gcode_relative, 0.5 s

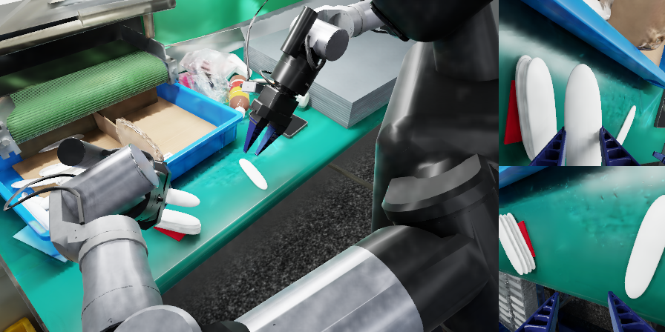R 357 -121 98, 36 49 -79, -33 -73 -60, 43. L 458 84 95, 28 -64 -72, 10 -72 69, 29. Camera 88 496 625, 31 -69 -65, -91 -41 0

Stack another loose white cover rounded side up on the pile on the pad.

T1 G91 G1 X-8.4 Y-9.6 Z-18.6 A-15.3 B2.4 C-7.0 S43.8
T2 G91 G1 X1.8 Y3.2 Z-16.9 A17.3 B1.7 C0.5 S17.7
